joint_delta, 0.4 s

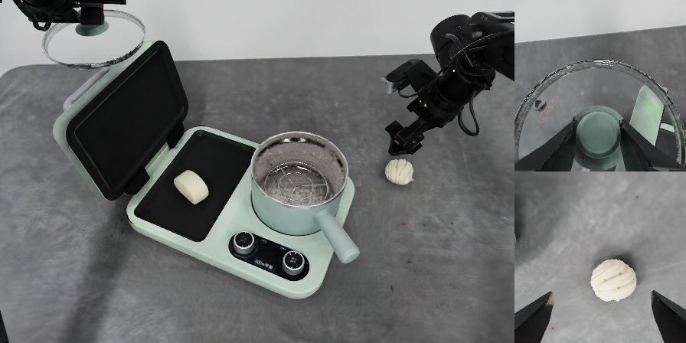R joints 0 113 98 -60 -12 -38, 438 -270 110, 18 16 -97, 64 -77 -1, 74. L joints -6 117 138 -69 1 0, 513 251 315, 65 -7 -75, -10 -99 0, 30. Camera -40 17 629, 62 -2 -78, -3 -100 0

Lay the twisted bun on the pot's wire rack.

R476512489519486474501 L500500500500500500488
